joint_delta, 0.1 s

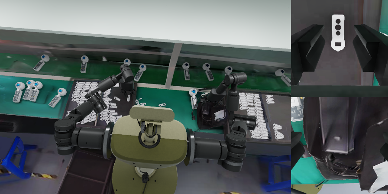R joints -51 59 87 -105 41 138 17, 403 -425 112, 1 0 -100, -3 -100 0, 78. L joints -136 -95 145 -81 -37 110 -59, 465 184 58, 0 0 -100, -4 -100 0, 32. Camera -199 12 1249, 48 3 -88, 9 -100 2

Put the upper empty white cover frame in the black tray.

L509501509513509484510502
